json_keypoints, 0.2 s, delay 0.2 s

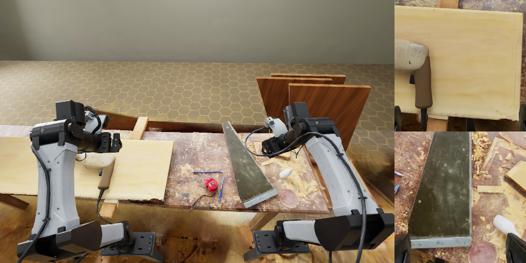R 287 -286 266, 39 10 -92, 35 -94 5, 80. L 270 360 330, 50 3 -87, 3 -100 -2, 98. Camera -113 11 838, 66 1 -75, -1 -100 -2
{"right": {"points": [240.5, -297.9, 376.1, 269.5, -239.3, 263.7, 304.4, -333.2, 268.5]}, "left": {"points": [209.9, 356.4, 433.5, 271.5, 300.9, 328.6, 267.9, 419.0, 330.5]}}

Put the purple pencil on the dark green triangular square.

{"right": {"points": [259.7, -245.5, 336.0, 269.7, -199.0, 217.9, 323.7, -264.3, 227.5]}}
